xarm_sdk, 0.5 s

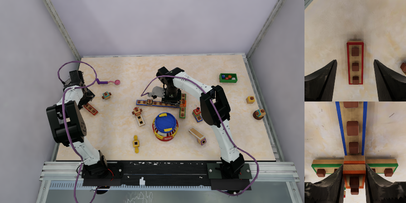R 360 -78 39, 0 0 -100, 99 -12 0, 31. L 358 445 56, 31 39 -87, 77 -64 -1, 61. Camera -157 25 959, 50 4 -87, 1 -100 -4
right.set_servo_cartesian([360.4, -77.5, 38.8, 179.8, -0.1, 83.3])
right.set_gripper_position(276)
left.set_servo_cartesian([357.5, 444.7, 55.9, -179.5, -29.6, 50.3])
left.set_gripper_position(540)

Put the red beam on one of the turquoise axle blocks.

right.set_servo_cartesian([358.0, -80.5, 48.5, 180.0, 0.1, 83.5])
right.set_gripper_position(155)
left.set_servo_cartesian([357.3, 444.7, 55.7, -179.4, -29.5, 50.2])
left.set_gripper_position(550)
